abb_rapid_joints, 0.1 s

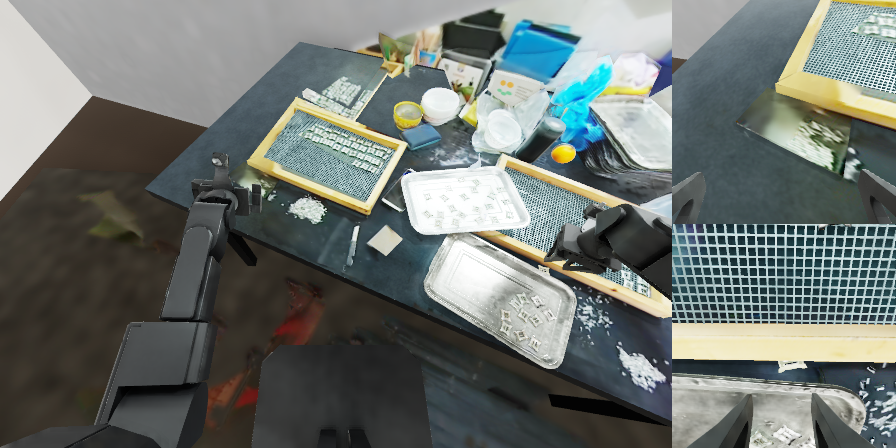R joints -9 57 28 -84 -72 -37 67, 433 -482 57, 1 0 -100, -49 -87 -1, 37. L joints 6 -9 0 86 1 -1 -34, 613 273 97, 85 8 -52, 1 -99 -14, 99. Torso joints 34. Base. Camera 220 24 602, 49 0 -87, 0 -100 0
T_ROB_R: MoveAbsJ [-8.6,56.6,27.8,-84.2,-71.7,-37.0,66.7], vmax, fine, tool0;
T_ROB_R: g_MoveTo 36.7;
T_ROB_L: MoveAbsJ [6.4,-9.1,0.1,86.3,1.0,-0.8,-34.5], vmax, fine, tool0;
T_ROB_L: g_MoveTo 98.9;
Set_torso [33.7];
Set_base [0.0,0.0,0.0];

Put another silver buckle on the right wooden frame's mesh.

T_ROB_R: MoveAbsJ [-8.6,56.6,28.6,-82.0,-71.8,-33.6,65.7], vmax, fine, tool0;
T_ROB_R: g_MoveTo 37.0;
T_ROB_L: g_MoveTo 98.8;
